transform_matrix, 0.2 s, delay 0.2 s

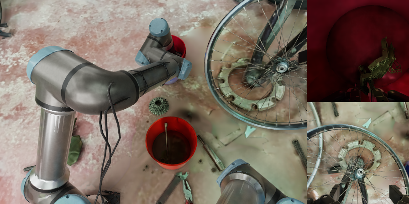R 373 -377 432, 48 -2 -88, 3 100 -1, 88. L 731 6 52, 29 -15 -94, 33 94 -4, 17. Camera 5 15 882, 49 8 -87, 2 -100 -8
right matrix: -0.876 0.030 0.481 0.373 0.024 1.000 -0.019 -0.377 -0.482 -0.005 -0.876 0.432; gripper: 0.088
left matrix: -0.899 0.326 0.293 0.731 0.295 0.944 -0.146 0.006 -0.324 -0.045 -0.945 0.052; gripper: 0.017

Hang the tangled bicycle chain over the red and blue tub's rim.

left matrix: -0.907 0.325 0.269 0.722 0.300 0.945 -0.131 0.011 -0.297 -0.038 -0.954 0.100; gripper: 0.000
